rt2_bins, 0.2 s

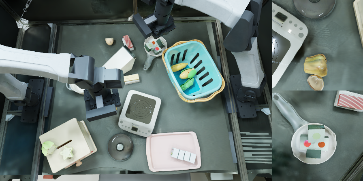R 283 -124 137, 3 7 -100, 85 52 6, 46. L -11 132 105, -29 -8 -95, -24 97 -1, 72. Camera -184 0 768, 28 1 -96, -2 -100 -1

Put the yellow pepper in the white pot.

0 128 128 128 128 128 128 93 117 124 116 126 129 133 3
